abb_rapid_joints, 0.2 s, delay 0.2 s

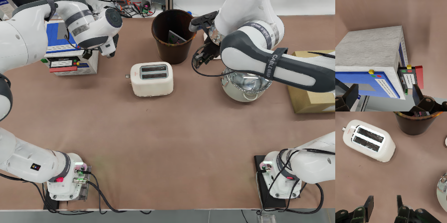R joints 27 -14 17 -121 10 120 11, 363 -120 381, 6 20 -98, 52 -85 -14, 41. L joints -22 7 -7 -120 47 113 43, 548 417 260, 26 60 -76, -97 17 -19, 85. Camera -94 17 1061, 35 0 -94, -1 -100 -1
T_ROB_R: MoveAbsJ [27.0,-13.6,17.1,-121.0,10.2,119.9,10.9], vmax, fine, tool0;
T_ROB_R: g_MoveTo 40.7;
T_ROB_L: MoveAbsJ [-21.9,6.5,-7.2,-120.2,47.3,113.3,43.3], vmax, fine, tool0;
T_ROB_L: g_MoveTo 84.6;

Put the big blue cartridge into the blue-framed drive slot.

T_ROB_R: g_MoveTo 39.8;
T_ROB_L: MoveAbsJ [-9.4,18.8,-4.4,-96.6,15.1,115.6,67.7], vmax, fine, tool0;
T_ROB_L: g_MoveTo 84.4;
